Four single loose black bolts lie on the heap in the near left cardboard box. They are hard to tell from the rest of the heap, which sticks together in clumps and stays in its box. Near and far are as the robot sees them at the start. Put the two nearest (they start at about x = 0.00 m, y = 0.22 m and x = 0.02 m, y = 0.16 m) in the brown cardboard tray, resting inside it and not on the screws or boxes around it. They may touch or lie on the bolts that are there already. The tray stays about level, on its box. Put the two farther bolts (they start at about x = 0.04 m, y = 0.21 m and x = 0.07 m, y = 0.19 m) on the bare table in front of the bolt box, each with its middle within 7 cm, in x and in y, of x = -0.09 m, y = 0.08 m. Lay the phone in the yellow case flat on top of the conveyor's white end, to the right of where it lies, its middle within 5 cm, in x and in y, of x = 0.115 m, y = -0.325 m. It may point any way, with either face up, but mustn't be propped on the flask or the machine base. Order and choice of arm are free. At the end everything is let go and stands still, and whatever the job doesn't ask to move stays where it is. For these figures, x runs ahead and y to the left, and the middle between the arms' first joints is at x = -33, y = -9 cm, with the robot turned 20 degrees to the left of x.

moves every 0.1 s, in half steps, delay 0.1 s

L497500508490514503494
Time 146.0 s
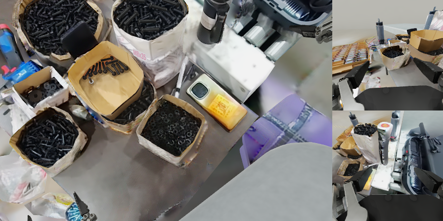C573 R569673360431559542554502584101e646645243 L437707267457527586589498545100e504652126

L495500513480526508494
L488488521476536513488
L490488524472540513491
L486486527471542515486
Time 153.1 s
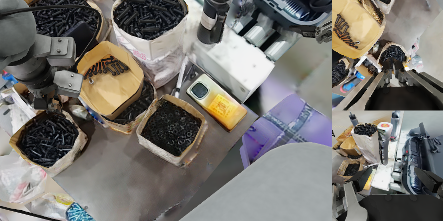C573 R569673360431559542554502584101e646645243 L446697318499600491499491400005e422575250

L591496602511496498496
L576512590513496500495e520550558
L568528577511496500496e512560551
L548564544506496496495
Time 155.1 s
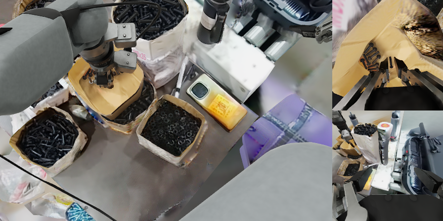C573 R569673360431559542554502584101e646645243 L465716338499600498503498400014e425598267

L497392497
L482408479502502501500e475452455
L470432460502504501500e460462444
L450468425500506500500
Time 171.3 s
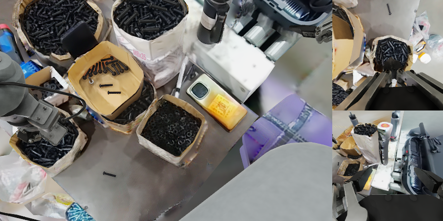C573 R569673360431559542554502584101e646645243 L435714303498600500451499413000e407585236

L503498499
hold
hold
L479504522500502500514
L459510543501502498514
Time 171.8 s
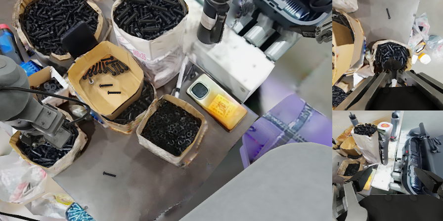C573 R569673360431559542554502584101e646645243 L435714304499600500450499414001e407586237

L447530554500500500512
L451544550500500500500
L473548529
L485542512
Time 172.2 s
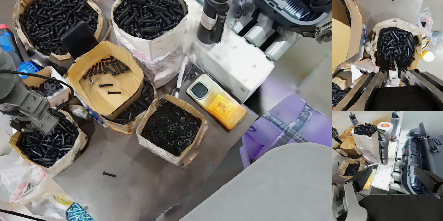C573 R569673360431559542554502584101e646645243 L426721312499600500449500414013e407590241

L497524501
L497508501
hold
hold
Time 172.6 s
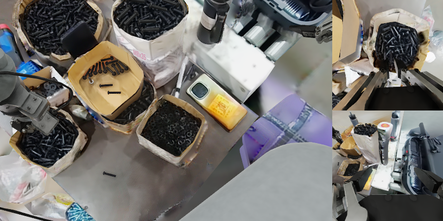C573 R569673360431559542554502584101e646645243 L426724313499600500449499414013e407593243

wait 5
L498518499
L497534497
L498536495
L499530497
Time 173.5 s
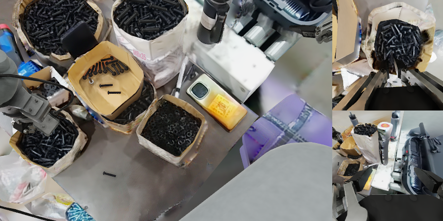C573 R569673360431559542554502584101e646645243 L425728312499600500449500414013e407595244

L500516500500500500487
L499506497500500500487
L498500499500500500493
hold
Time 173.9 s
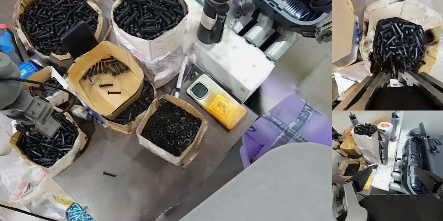C573 R569673360431559542554502584101e646645243 L426730313499600500449500414005e407596245

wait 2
L498470499
L498438499
L505420498
L515418495
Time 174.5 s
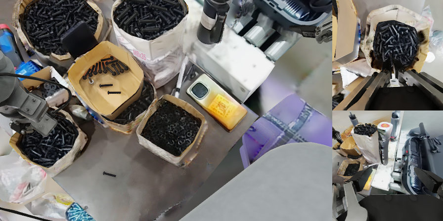C573 R569673360431559542554502584101e646645243 L425721312499600499449499414005e407592242

L541442468
L563462446
L590484417
L598494409
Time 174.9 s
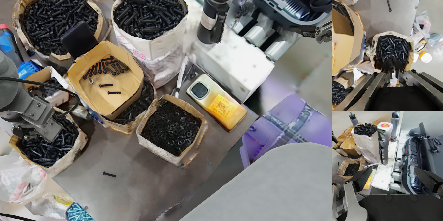C573 R569673360431559542554502584101e646645243 L435713302498600500450499413005e407584235

L604500403
L604500403
L592524412
L582548425
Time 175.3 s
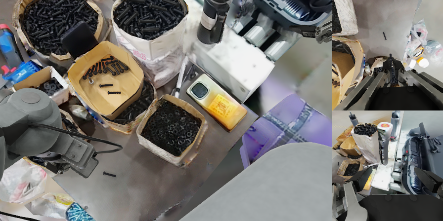C573 R569673360431559542554502584101e646645243 L453714286498600501450500413005e407583233

L553580445
L532600464
L511594481
L504580489
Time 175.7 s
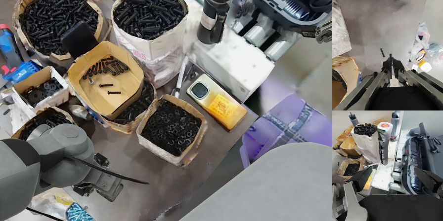C573 R569673360431559542554502584101e646645243 L461731278499600501449500414005e406591240

L499558497
L499544496
L500522500500500500514
L501508498500500500511
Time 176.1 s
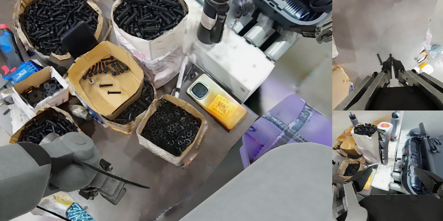C573 R569673360431559542554502584101e646645243 L461740278499600500449500414006e406598245

L500500500500500500508
L500500500
hold
hold
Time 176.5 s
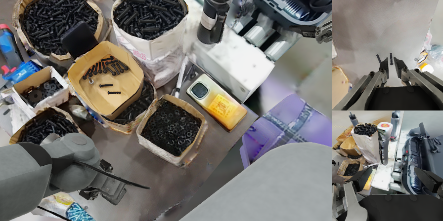C573 R569673360431559542554502584101e647643243 L461740278499600500449500414014e406597244

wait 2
R480524491494504492500 L500472500
R459548484489508483500 L498444499
R431568467482506479500e525428530 L490412499
R421578464481508476500e540362563 L482398490
R424594452476508471500 L478402490
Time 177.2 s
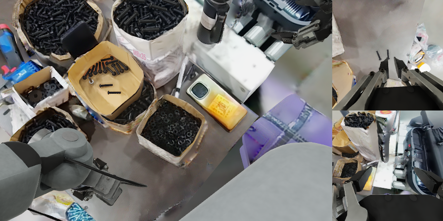C573 R557687357446574541563503578101e650631255 L458723276499600499449499414014e406587234

R425594448476506471500 L477414488
R425590453476506471500e495416670 L482438491
R427590455478508471500e476458691 L487456493
R436586448478508471500 L495476496
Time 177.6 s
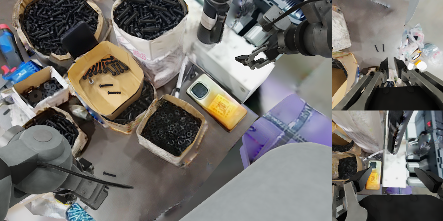C573 R544703351464587533569501572101e650616280 L454713274499600499449499414014e405580224

R443580440478506471500 L498490499
R470564428481502476500
R495550418483498483500
R515540414484500486500
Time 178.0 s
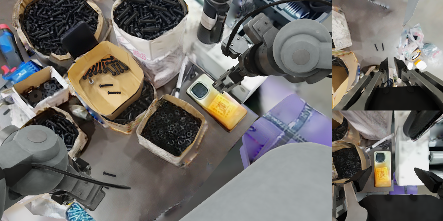C573 R538716337480596522572499570101e642618306 L454712274499600500449499414014e405579222

R517534415484498486500
R515526433487498489500
R510518453492498493500
R507510475e499510502
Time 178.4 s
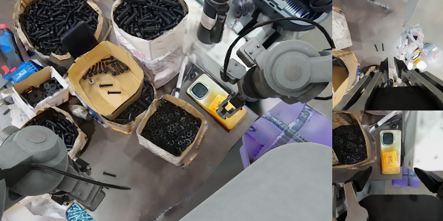C573 R542722324488598513571499570101e640619310 L454712274499600500449499414014e405579222

R500504487e501510498
hold
hold
hold
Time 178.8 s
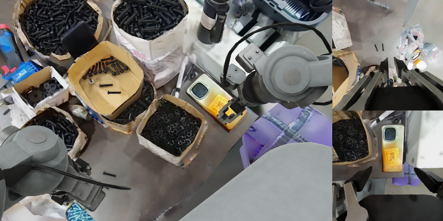C573 R541722323488598513571500570101e640620310 L454712274499600500449500414014e405579222

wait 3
R510522495
R520546492
R524562487498500499500
R519566490
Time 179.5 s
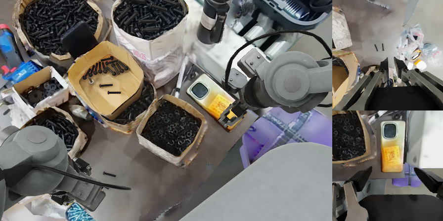C573 R544729322487598514570499571101e639620311 L454712274499600500449500414014e405579222

R512560491
R508554496
R504540499
R504530499
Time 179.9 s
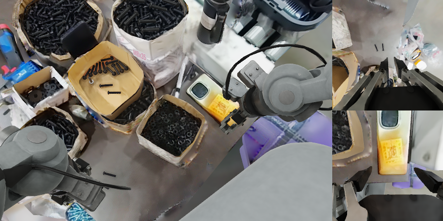C573 R545739321487598513570500571101e636620315 L454712274499600500449500414014e405579222

R503516499498498499460
R502506501498498499460
R501502503500500500460
R499500504502500501460
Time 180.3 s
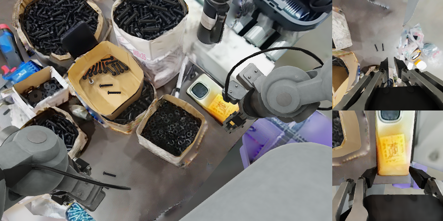C573 R545741321488599512570500572077e635620316 L454711274499600500449500414014e405579222

R499500504502500501460
R499500502500500500460
hold
hold
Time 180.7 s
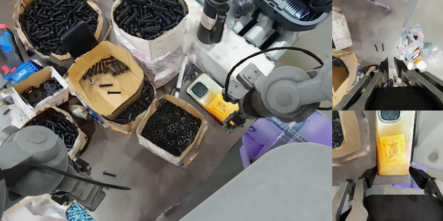C573 R545741321488599512570500572078e636620315 L454711274499600500449500414014e405579222

R501474503
R503448503
R495426509504502501490
R492418510503504503490
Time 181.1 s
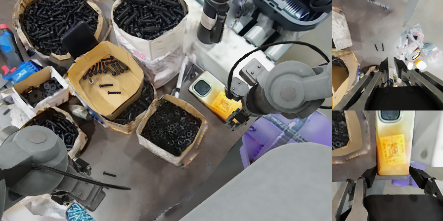C573 R547733321489599512570499571078e639619310 L454711274499600500449500414014e405579222

R493424514
R497436520503504503490
R520460533502512501490
R542480542502520501490
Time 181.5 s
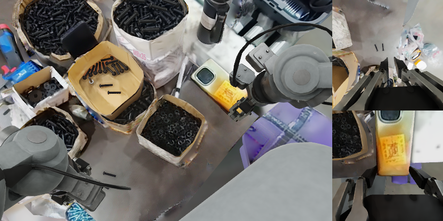C573 R547721325488599512573500568078e644617301 L454711274499600500449500414014e405579222

R560494546501522498490
R561498545500520500490
R549504541500516500490
R541508535501516498490
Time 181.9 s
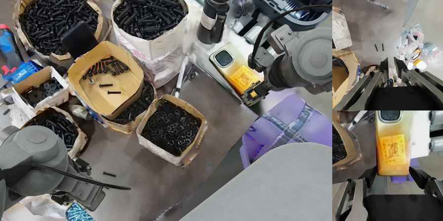C573 R559721333490599514582500557078e647613294 L454711274499600500449500414014e405579222

R517514523500508500490
R504518514e501524503
R499512504500500500519e502526501
R495502502502500501519
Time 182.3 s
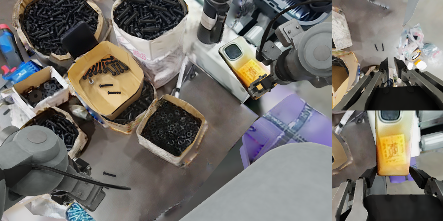C573 R561724336491599514584500554078e648614293 L454711274499600500449500414014e405579222

R497500501500500500517
R499500497500500500506
hold
hold
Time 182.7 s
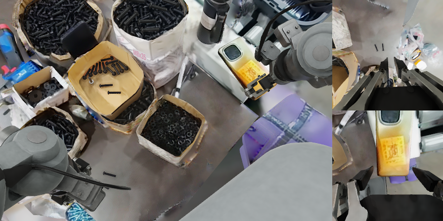C573 R561724337491598515584499554095e648613291 L454711274499600500449500414014e405579222

hold
R500478500503500503500
R499454502507500505500
R501428509513498507500
R502414511518496510500
R509422516519494511500
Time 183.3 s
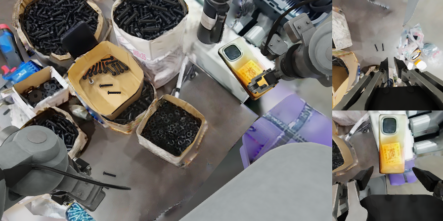C573 R561711339485596524584499554095e650608281 L454711274499600500449500414014e405579222

R508434513515494512500
R507452511510496508500
R506466508508496503500
R501482503
